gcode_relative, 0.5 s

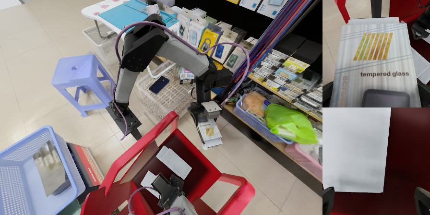R -47 -38 312, 0 2 -100, 94 33 0, 89. L 253 82 557, -35 -65 -68, -88 48 0, 81. Camera -20 62 1044, 30 36 -88, 76 -65 0

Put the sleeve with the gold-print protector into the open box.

T1 G91 G1 X-13.3 Y-7.1 Z-2.1 A-0.1 B-0.4 C-1.1 S89.2
T2 G91 G1 X0.0 Y0.0 Z0.0 A0.0 B0.0 C0.0 S76.1
